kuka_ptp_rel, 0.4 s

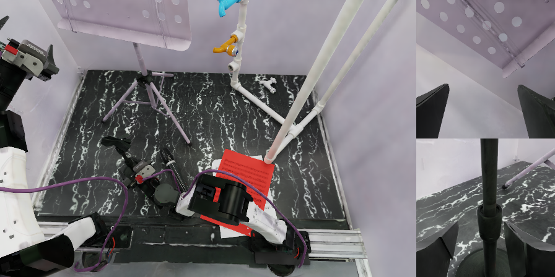R joints 75 135 64 85 25 -5, 220 230 115, 63 74 23, 76 -65 -2, 55. L joints 23 66 82 1 39 43, 357 362 522, 93 -28 23, 0 -62 -78, 83. Camera -89 -39 878, 49 -1 -87, 2 -100 3

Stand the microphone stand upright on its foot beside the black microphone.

R: PTP_REL {A1 2.21, A2 -15.25, A3 -13.56, A4 -9.30, A5 1.64, A6 2.89}
R: GRIP(56.2)
L: GRIP(81.5)
